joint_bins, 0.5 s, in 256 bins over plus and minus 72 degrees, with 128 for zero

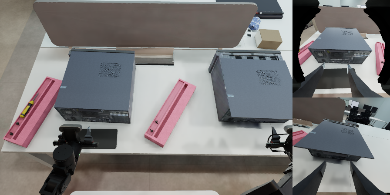R joints -64 85 56 -4 -56 -39, 300 -577 210, 95 -4 -32, 1 -99 17, 58. L joints -15 42 29 -6 -12 -4, 299 263 214, 94 -5 -33, -5 -100 0, 59. Camera -4 -2 999, 50 -1 -86, 0 -100 1

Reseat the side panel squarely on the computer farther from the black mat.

127 128 129 125 127 136 175 128 128 128 128 128 128 173
